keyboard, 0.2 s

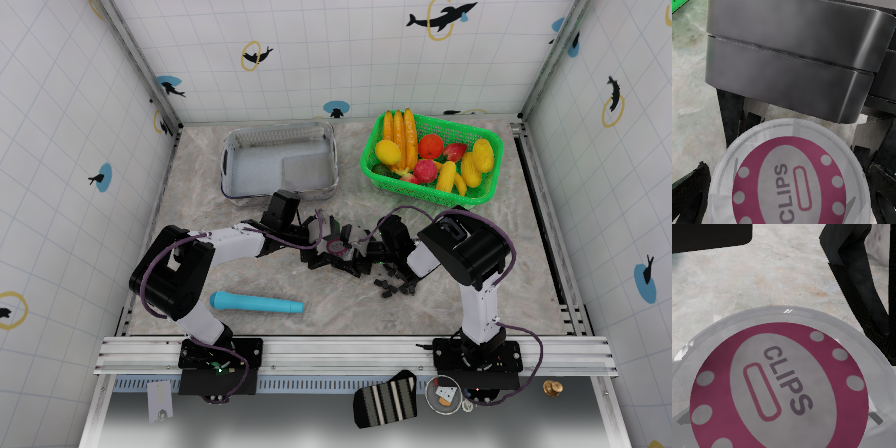R -43 938 436, -90 38 21, 22 0 97, 72. L -49 895 436, 81 58 7, 9 -1 -100, 83. Camera 971, -5 87 49, 100 5 0

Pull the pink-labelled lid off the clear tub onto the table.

R> d3 f7 s2 k1 l1 x16 L> a3 r7 x15
